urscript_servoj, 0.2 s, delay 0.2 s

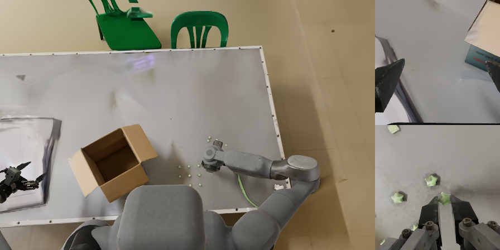R joints -1 44 -72 101 142 -2 62, 368 -172 31, 9 -3 -100, -30 -95 0, 15. L joints 102 -45 -87 -86 -24 10 74, 305 582 274, 71 -38 -59, -49 -87 -3, 88. Camera -1 -36 1453, 39 -1 -92, 0 -100 1
servoj([-0.0095, 0.7692, -1.2623, 1.7686, 2.4706, -0.0377, 1.0820]) # right
rq_move(212) # right
servoj([1.7831, -0.7821, -1.5246, -1.5067, -0.4265, 0.1792, 1.2847]) # left
rq_move(0) # left

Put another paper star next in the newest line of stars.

servoj([-0.0735, 0.7520, -1.2428, 1.8172, 2.4377, 0.0246, 1.0927]) # right
rq_move(217) # right
